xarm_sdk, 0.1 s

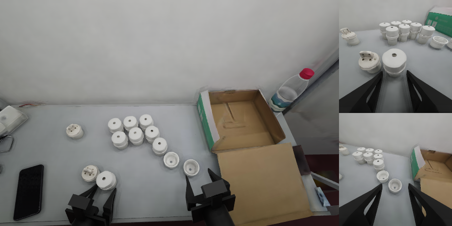R 386 -198 97, 90 20 -38, 24 -97 7, 61. L 370 72 22, 88 -23 -42, -25 -97 0, 57. Camera 291 -103 565, 54 -4 -84, -3 -100 3
right.set_servo_cartesian([386.4, -198.0, 97.3, 169.6, -67.1, 23.7])
right.set_gripper_position(579)
left.set_servo_cartesian([369.6, 71.7, 22.1, -179.6, -65.1, -15.1])
left.set_gripper_position(534)

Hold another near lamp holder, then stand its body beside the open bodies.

right.set_servo_cartesian([386.3, -199.5, 126.7, 153.3, -68.9, 42.3])
right.set_gripper_position(596)
left.set_servo_cartesian([384.8, 66.3, 21.0, -179.8, -65.4, -14.8])
left.set_gripper_position(544)
